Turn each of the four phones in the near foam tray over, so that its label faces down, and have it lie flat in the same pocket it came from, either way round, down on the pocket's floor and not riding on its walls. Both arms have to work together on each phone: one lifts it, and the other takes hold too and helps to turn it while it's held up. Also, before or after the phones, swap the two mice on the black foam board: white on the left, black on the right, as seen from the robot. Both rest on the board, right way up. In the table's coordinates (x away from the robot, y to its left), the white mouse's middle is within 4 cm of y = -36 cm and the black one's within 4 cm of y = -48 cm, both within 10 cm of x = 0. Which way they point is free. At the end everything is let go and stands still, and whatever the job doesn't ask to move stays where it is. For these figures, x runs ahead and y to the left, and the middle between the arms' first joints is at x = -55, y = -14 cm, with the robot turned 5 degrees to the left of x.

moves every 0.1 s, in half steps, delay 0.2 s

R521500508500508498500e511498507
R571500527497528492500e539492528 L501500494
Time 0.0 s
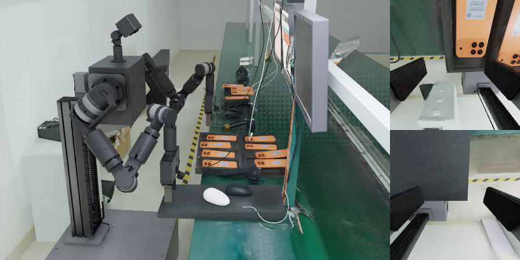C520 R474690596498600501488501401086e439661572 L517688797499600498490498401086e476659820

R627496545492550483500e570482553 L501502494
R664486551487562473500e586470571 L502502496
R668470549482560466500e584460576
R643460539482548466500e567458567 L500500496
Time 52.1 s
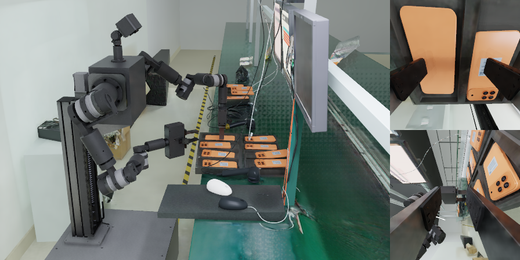C520 R500676718583500556500600500034e432675608 L534699766499600499497499400085e491633823

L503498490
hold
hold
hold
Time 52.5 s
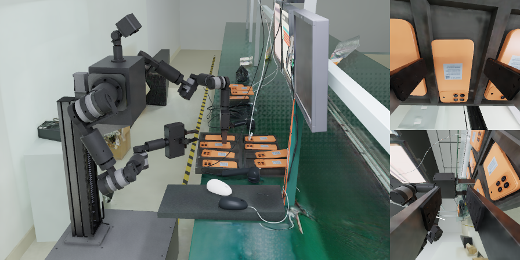C520 R500676718583500556500600500034e432675608 L535698757500600499497499400085e495632812

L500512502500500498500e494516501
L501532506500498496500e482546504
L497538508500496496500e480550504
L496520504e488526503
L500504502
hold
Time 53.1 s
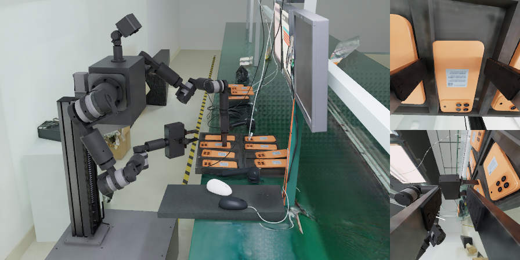C520 R500676718583500556500600500034e432675608 L535704759502600499499499400085e493637812

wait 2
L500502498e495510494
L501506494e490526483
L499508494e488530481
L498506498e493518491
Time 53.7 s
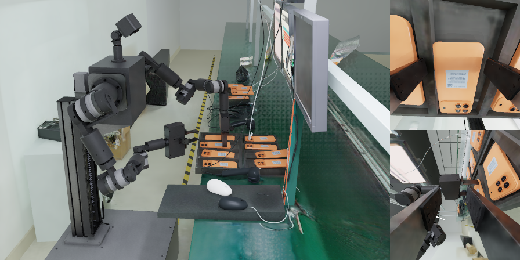C520 R500676718583500556500600500034e432675608 L536703759503600499500499400085e492639811

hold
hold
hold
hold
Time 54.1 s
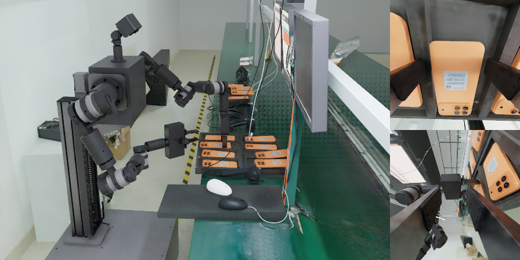C520 R500676718583500556500600500034e432675608 L536704759503600499500499400085e491642809

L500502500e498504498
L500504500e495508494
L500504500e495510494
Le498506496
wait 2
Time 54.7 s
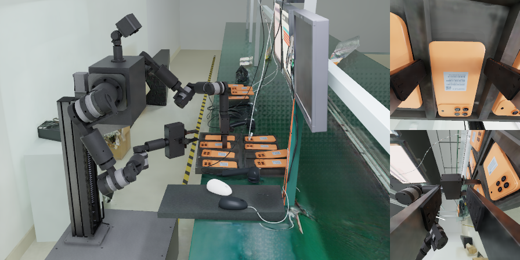C520 R500676718583500556500600500034e432675608 L536705759503600499500499400085e490643809

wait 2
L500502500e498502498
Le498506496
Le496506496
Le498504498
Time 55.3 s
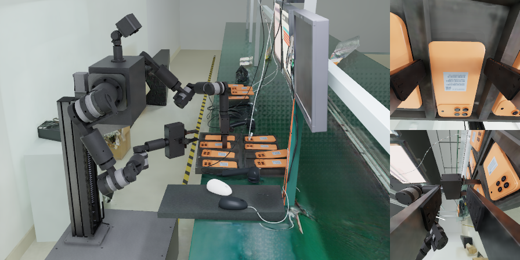C520 R500676718583500556500600500034e432675608 L536705759503600499500499400085e490644808

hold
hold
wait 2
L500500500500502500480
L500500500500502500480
